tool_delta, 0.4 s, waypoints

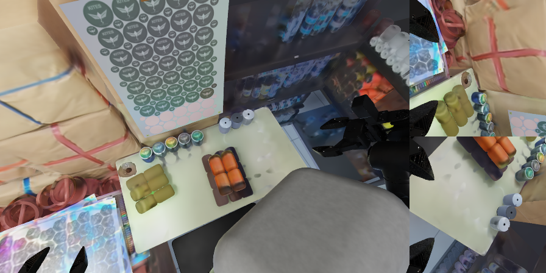R 403 658 297, -46 85 27, 51 1 86, 92. L -388 638 -43, -3 56 83, 100 2 2, 92. Camera 866, 0 91 42, 100 0 0

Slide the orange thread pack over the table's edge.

R548464551537493434478
